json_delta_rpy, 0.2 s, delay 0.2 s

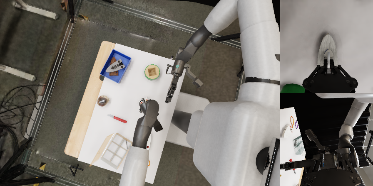R 196 -102 243, 10 99 11, 2 -12 99, 35. L 282 -36 49, 0 -1 -100, 74 67 0, 7. Camera 325 -62 927, 2 -6 -100, -97 -25 -1

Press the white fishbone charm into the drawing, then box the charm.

{"right": {"grip": 0.50}, "left": {"position": {"x": -0.7, "y": -0.5, "z": 5.1}, "rotation": {"roll": 0.4, "pitch": 0.1, "yaw": 0.2}, "grip": 0.00}}
